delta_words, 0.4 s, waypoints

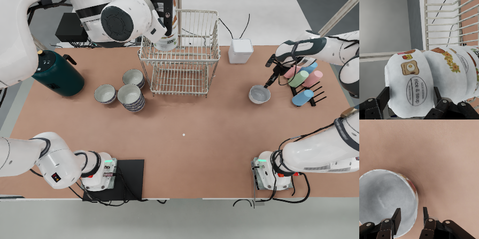R 606 846 581, -12 98 -17, 61 21 76, 39. L -97 364 639, 14 41 90, -9 91 -40, 73. Camera 936, -1 93 36, 100 2 0

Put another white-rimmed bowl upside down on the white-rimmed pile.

R left 3 down 24 away 4 tipaway 1 open 1 L right 1 down 12 near 3 tipaway 1 tipright 1 close 40
